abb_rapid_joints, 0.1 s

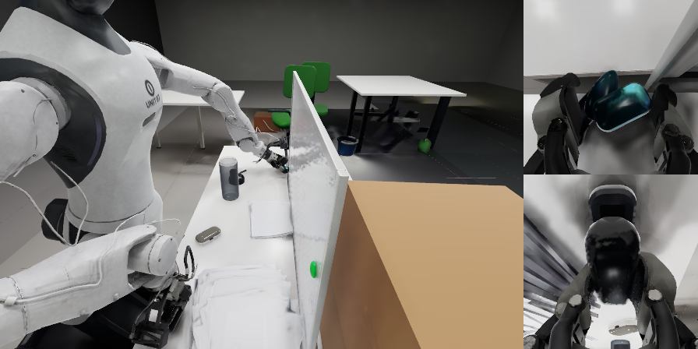R joints -81 -28 36 -124 115 21 -60, 175 -192 23, 2 17 -98, -99 15 0, 33. L joints 19 -50 80 -40 -55 -19 34, 486 591 27, 79 8 -60, 2 -99 -10, 62. Camera 418 -589 646, -4 87 -49, 100 5 0
T_ROB_R: MoveAbsJ [-81.4,-27.9,36.0,-123.6,115.1,20.5,-59.7], vmax, fine, tool0;
T_ROB_R: g_MoveTo 33.1;
T_ROB_L: MoveAbsJ [19.0,-50.4,79.7,-39.6,-54.9,-19.4,33.6], vmax, fine, tool0;
T_ROB_L: g_MoveTo 62.0;

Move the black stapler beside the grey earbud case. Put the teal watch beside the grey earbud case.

T_ROB_R: g_MoveTo 11.7;
T_ROB_L: MoveAbsJ [19.6,-50.5,79.6,-39.1,-55.1,-19.5,33.5], vmax, fine, tool0;
T_ROB_L: g_MoveTo 34.4;
